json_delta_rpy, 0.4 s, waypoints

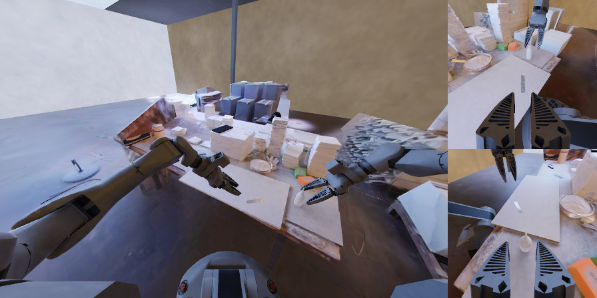R 342 -378 81, 13 63 -77, 98 -21 -1, 75. L 350 -38 116, 10 -69 -72, -99 -15 0, 43. Base. Camera -117 25 610, 86 0 -51, 0 -100 0

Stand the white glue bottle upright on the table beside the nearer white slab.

{"right": {"position": {"x": -11.8, "y": -39.0, "z": 46.8}, "rotation": {"roll": -0.2, "pitch": 0.6, "yaw": -0.2}, "grip": 0.63}, "left": {"rotation": {"roll": 0.0, "pitch": 0.1, "yaw": 0.1}, "grip": 0.38}, "base": {"forward": -0.1, "left": 0.0, "turn_left": 0.0}}
